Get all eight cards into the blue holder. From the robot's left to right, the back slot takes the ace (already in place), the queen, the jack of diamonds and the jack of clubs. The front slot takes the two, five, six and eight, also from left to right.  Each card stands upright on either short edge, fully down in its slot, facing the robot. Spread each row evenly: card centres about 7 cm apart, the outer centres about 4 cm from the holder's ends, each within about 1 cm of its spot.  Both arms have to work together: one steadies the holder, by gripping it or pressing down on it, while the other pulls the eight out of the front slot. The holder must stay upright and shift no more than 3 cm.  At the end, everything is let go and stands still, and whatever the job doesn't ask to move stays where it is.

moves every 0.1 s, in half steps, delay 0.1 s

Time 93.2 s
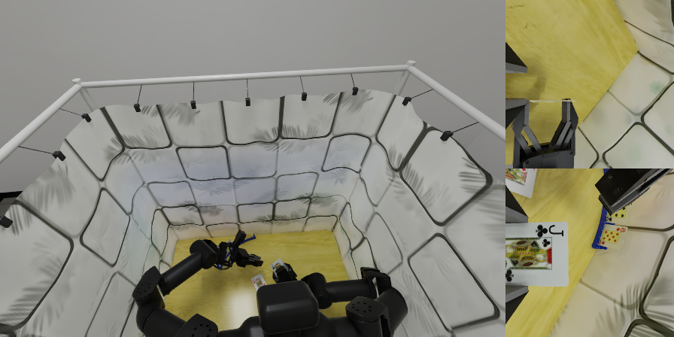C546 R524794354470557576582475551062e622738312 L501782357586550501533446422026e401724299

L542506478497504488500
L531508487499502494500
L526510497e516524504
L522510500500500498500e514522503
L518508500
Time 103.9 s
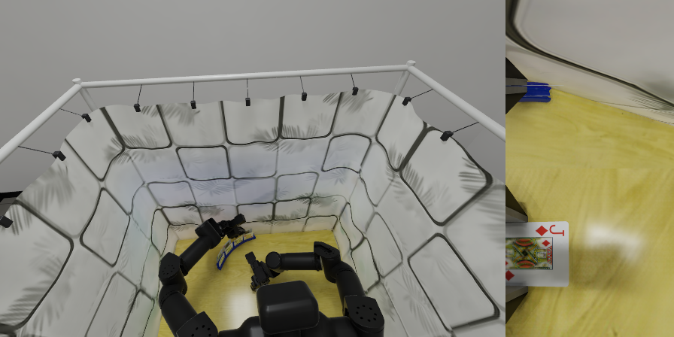C546 R499828342500600499589500546062e576739336 L475800408554578532535513407001e417727316

R505456507508498505500 L500506498
R511452511516496506500 L498504498500500500514
R517452516523496508500 L498504498500500500513
R523456512527494509500 L498498496498500500510
R525458514529494509500 L498490498
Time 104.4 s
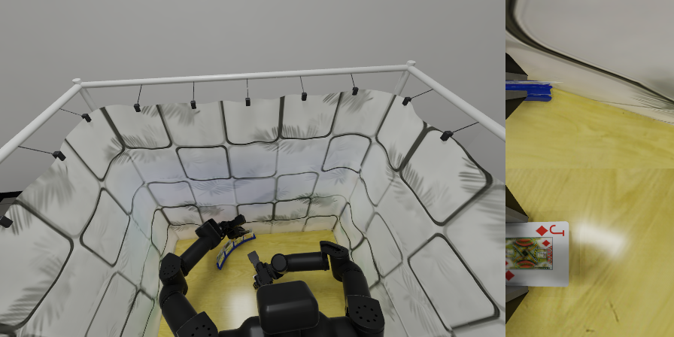C546 R503819344497599512587497548062e584737336 L475801408554578531535513407011e417727316

R525462512529494511500 L500472498
R527464511529494511500 L502458496
R529464507529494509500 L507442493
R529464507529492509500e549484489 L509434487498500496500
R527466507527492509500e547484489 L525444468491500491515
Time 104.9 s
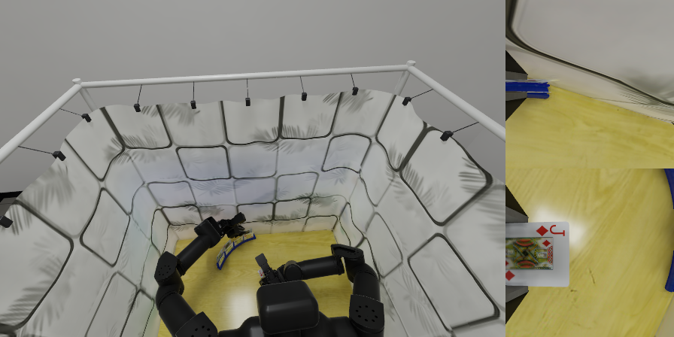C546 R510810348486590541585490552062e599735333 L476792406554578530536511407012e413724315

R527466511527494509500 L535460451483500486515
R518476506520496506500 L532476457485500489511
R518480504518496506500 L530482459485500489500
R518474506522496506500 L537486447479498486500
R522476504520496506500 L537488445479498486500
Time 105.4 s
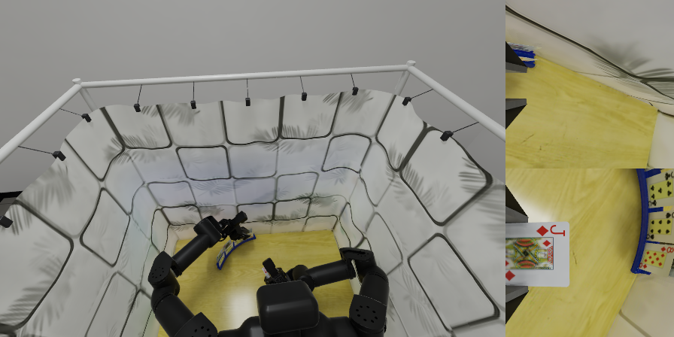C546 R516803351479579558583483553062e608733329 L485786394563576519537492407027e410722313

R518478504518496506500 L537488445481500486500e495518487
R520476506520496506500 L538488441479500484500e495520485
R518476506520496506500 L542488438477498484500
R518480504518496506500 L540488442479498486500
R518478504517496508500 L542486442479498484500
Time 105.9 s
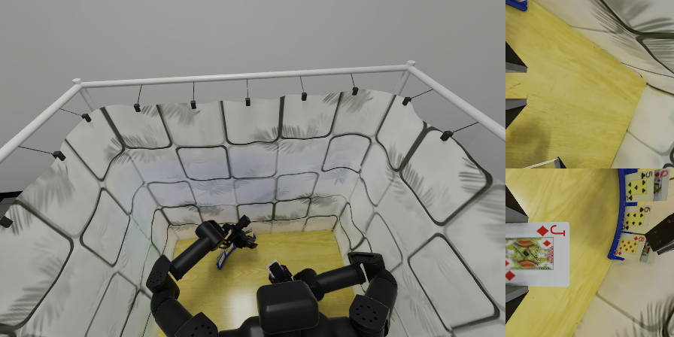C546 R520798353473566570582478553062e615731325 L495783379572569506536471411027e410726310

R518480504516498506500 L535488445479498486500
R514486501510498503500 L535490445479500486500
R508488503508498503500e516504481 L540486442479500484500
R506488503508500503500e514506481 L540488442479498486500
R504492500 L541494448481498488500
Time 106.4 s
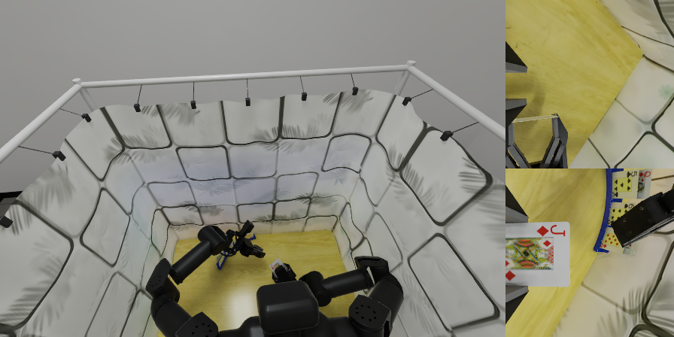C546 R523795353470558576582475552062e619731321 L505780365580560495532450419027e410729308

R500494502 L540500458485500489500
R498494504 L538502461487500491500e513530491
R498494504 L522500478492500495500e509522493
R498494502 L521502490
R498494502 L520506496
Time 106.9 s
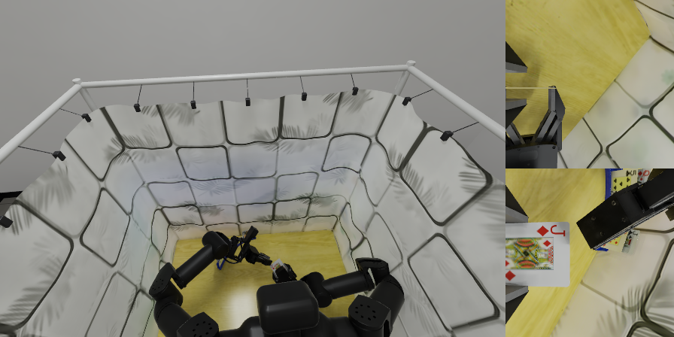C546 R524795353470558576582475551062e620732320 L512781358583554490529442424027e412734307

R498496502 L523510494
L518510496498500498500
L515508495
L510504497
L510504499
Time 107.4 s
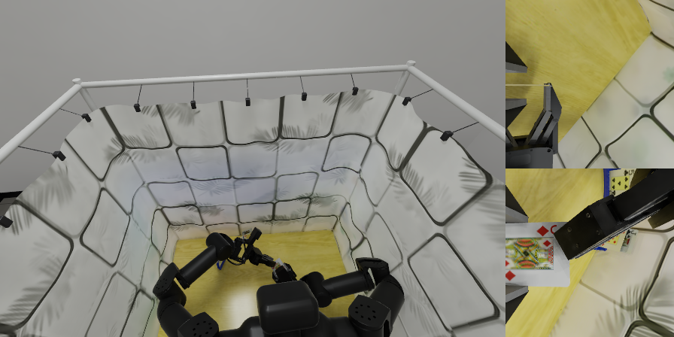C546 R523794354470558576582475551062e620732320 L516783357584554490529441425027e414736307

Re505504490 L512504499
Re505506490 L512508499
L510506499
L504502498
hold
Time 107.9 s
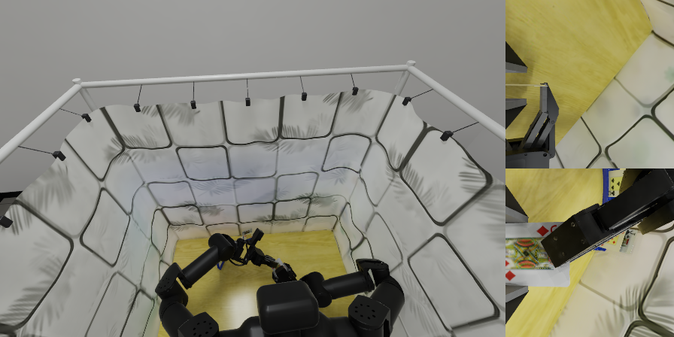C546 R523794353470558576582475551062e620732320 L518785356584554490529441425027e415737308

hold
hold
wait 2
L500500502
L500502504500502498500
hold
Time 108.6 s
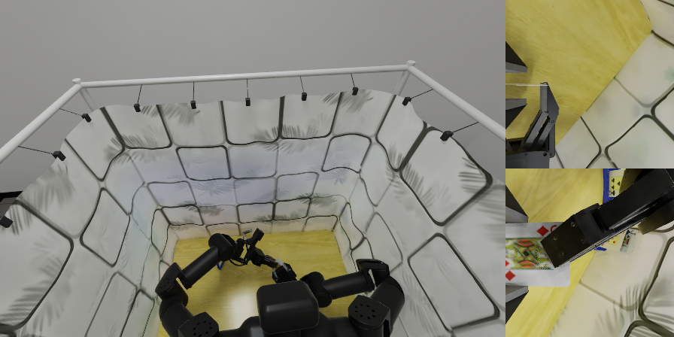C546 R523794354470558576582475551062e620732319 L518785357584553490528441425027e415737308

hold
L502498500500500498473
L502498500500500498473
L500500500500500500482
hold
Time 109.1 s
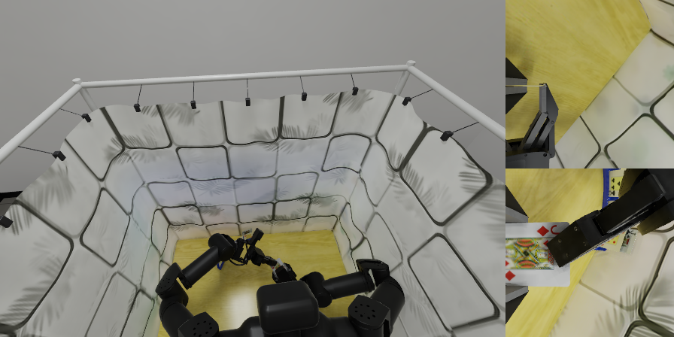C546 R523794354470558576582475551062e620733319 L518785357584552490528441424001e415737308

hold
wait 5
R500500500500500500514
R500500500500500500513
R500500500500500500510
hold
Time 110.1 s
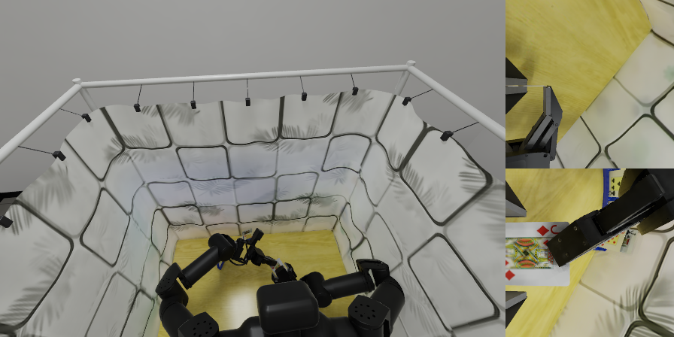C546 R523794354470558576582475551074e621732319 L518785357584553490528441424001e415737308

hold
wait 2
R507494493 L493498509
R511490485 L484498521502500502499
R509494487 L464496539507498509499
R503500494 L451494548511496515499
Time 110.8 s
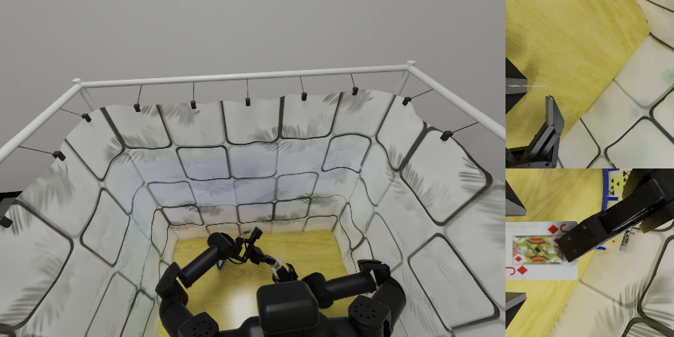C546 R525793352470557576582475551075e622732318 L515785360583555491529443424001e415735309

L454494544511496513499
L452492542513496515499
L444494543514496517499
Re505504490 L445492545514494517499
Re505506490 L446492543514494519499
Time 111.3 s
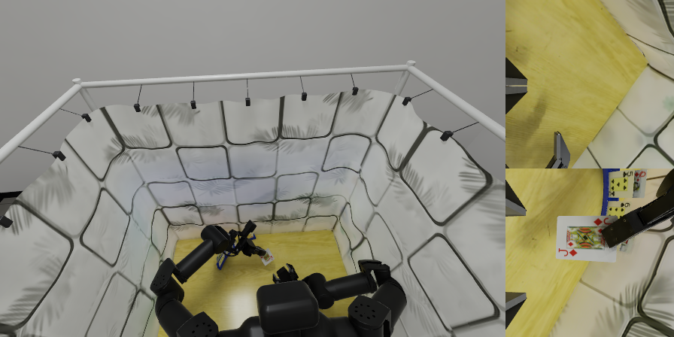C546 R525793352470558576582475551075e622732318 L502783372575567501540456419001e412730310

L443492545516496520499
L441490547516496520499
L441492545514494519499
L441492547514494519499
L445492545514494519499
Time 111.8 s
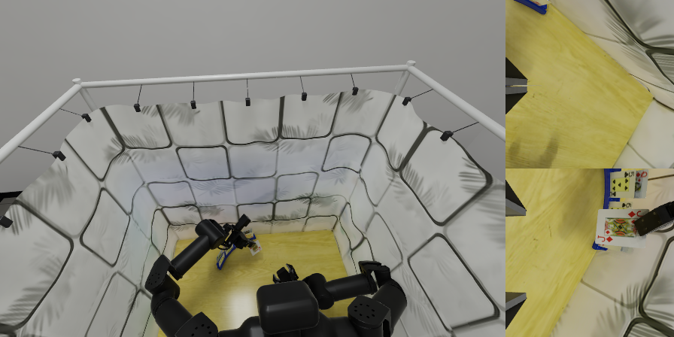C546 R525793352470558576582475551075e622733317 L488782383562578514550475417001e409724311

L446492543514496519499e496492502
L441494545514496519499e496492500
L448492541513494515499
R517500494 L446494541514494517499
R531500489 L441496547516494520499
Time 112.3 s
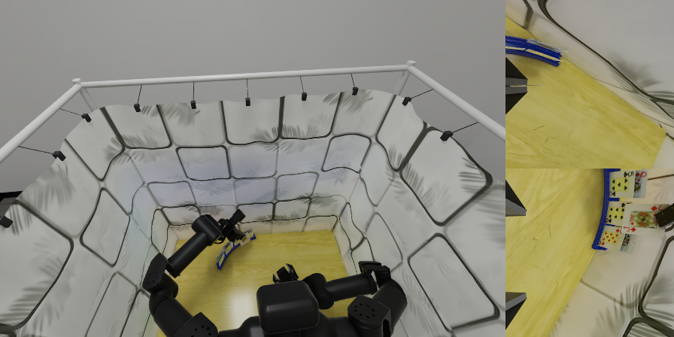C546 R525793352470557576582475551075e623732316 L475781393549583525555493417001e409721311

R536504485 L446496543514496517499
R544508486e538486459 L457516534511496515499
R552512487e545480452 L465534525507496511499
R541512492 L481532512503498506499
R529508495 L494534503
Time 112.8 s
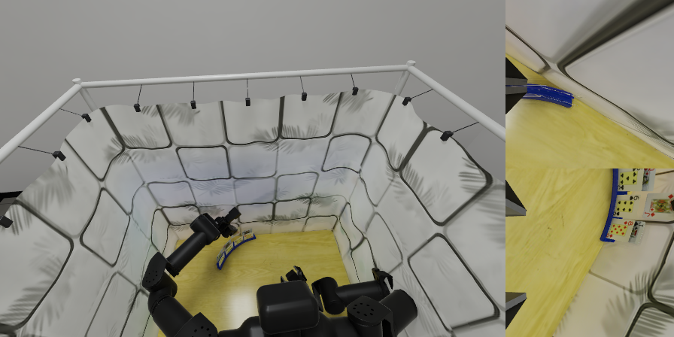C546 R536794349470557576582475551075e631728308 L464785402536586536559509420001e408721312

R522508496 L502534500
R524510496 L500538496
R518508498 L500530498
R518508498 L500524500
R514506499 L502520500
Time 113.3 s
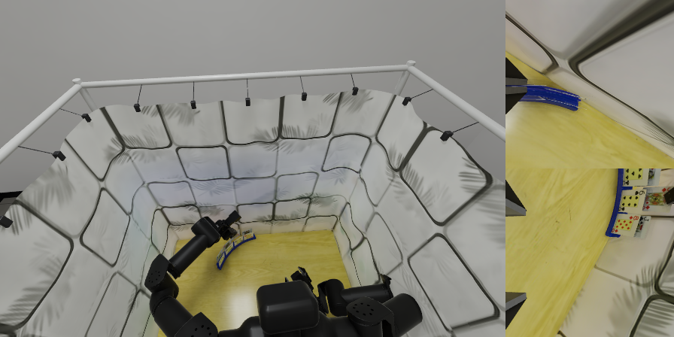C546 R540795348469557576582475552075e634726305 L464791402536586536559509420001e409723311

R510506499 L500512498
R510504499 L502510498
R512506499 L502512500
R514508499 L500516500
R514508499 L500516500
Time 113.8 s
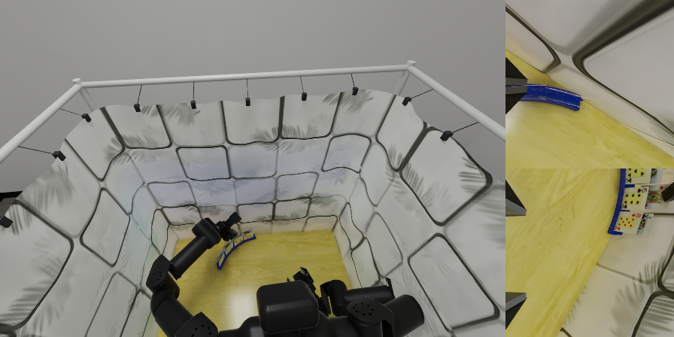C546 R542796348470557576582475552075e636724303 L464794402536586536559509420001e410724311

R510506499 L500512500
R506504501 L502506498
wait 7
L502502500
L504504500498502500499
L504504500
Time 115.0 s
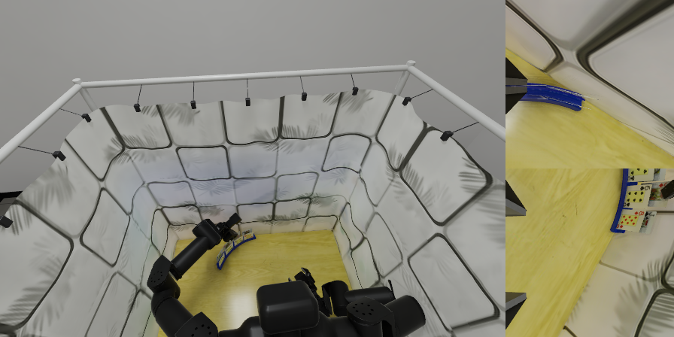C546 R544797348470558576582475551075e636724303 L464796402536586536558509419001e410725311

L500504502
L500502504
L500504502
L500506500
L500508500
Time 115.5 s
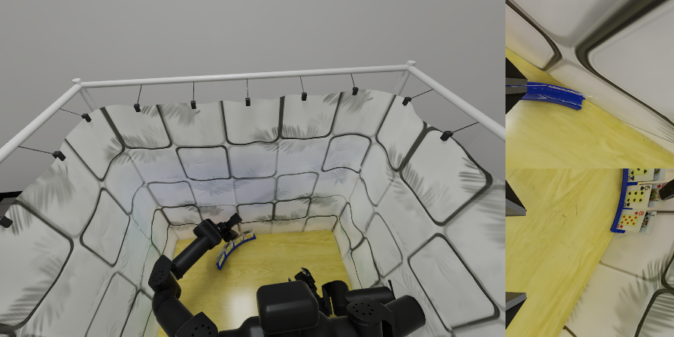C546 R544797348470558576582475551075e636724303 L464797402536586535558508419001e411726312

L500510500
L500508500
L498508500
L500510500
L500506500
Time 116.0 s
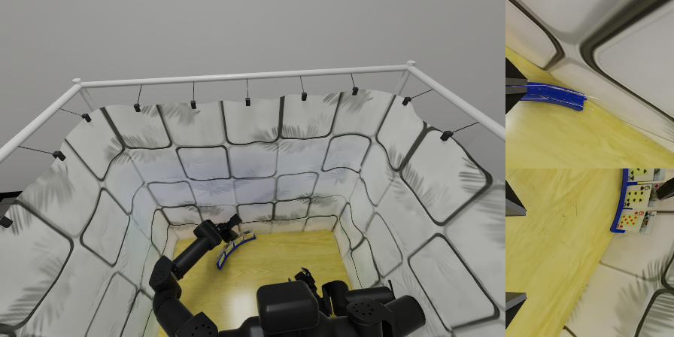C546 R544797348470558576582475551075e636724303 L464799402536586535558508419001e411726312

hold
hold
hold
L500506500
L500512500
L500510500
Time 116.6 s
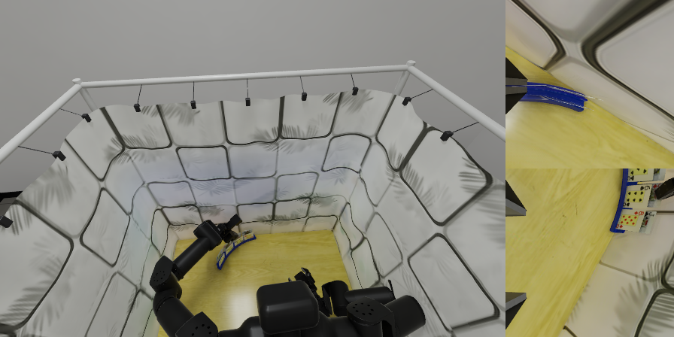C546 R544797348470558576582475551075e636724303 L464801402537586535558508419001e412727312

L498504500
L498502500500500500520
L498502500500500500520
L498502500500500500516
L498500500500500500505
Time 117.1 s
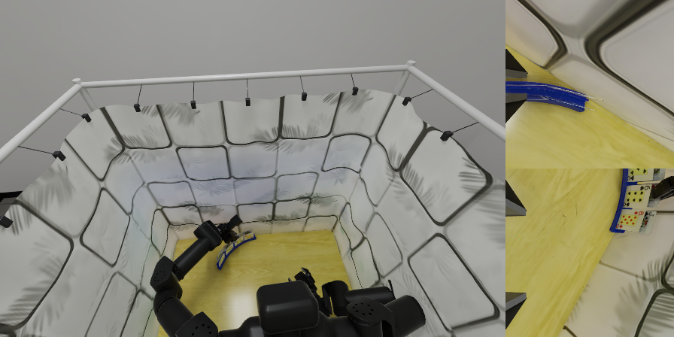C546 R544797348470558576582475551075e636724303 L464801402537586535558508419019e412727312

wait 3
L500496500
L500492500
L502476498
L502462498
L502444500
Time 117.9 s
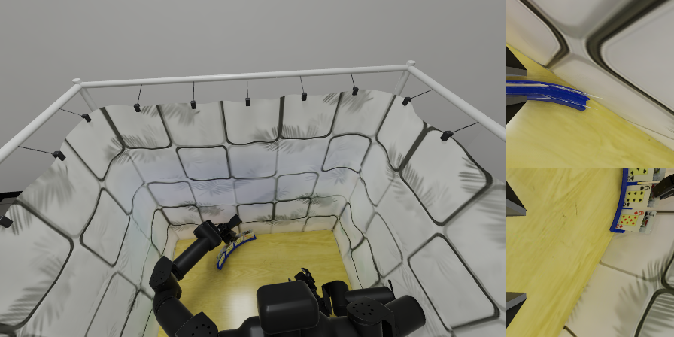C546 R544797348470558576582475551075e636724303 L464798401536587534558508419020e410725310

L498436496
L478440480
L459448464
L444466456
L448474455
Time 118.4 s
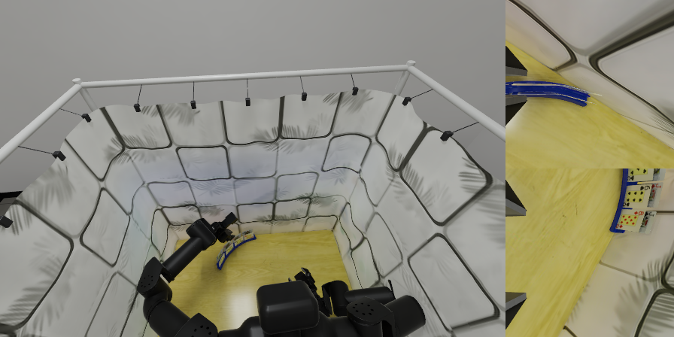C546 R544797348470558576582475551075e636724303 L458787396536586535558508419020e404720306

L446478455
L469488471
L468488473
L464486460
L444482454
